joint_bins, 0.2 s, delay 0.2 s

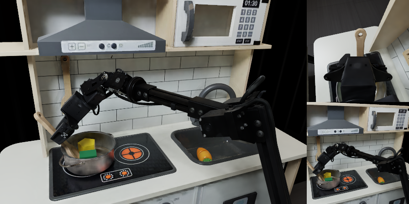R joints 23 24 -23 35 61 -57, 402 256 92, 24 64 -73, 94 -34 1, 34. Camera -91 295 356, 82 -44 -37, -46 -89 4

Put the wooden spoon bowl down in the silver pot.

125 106 151 128 129 126 255
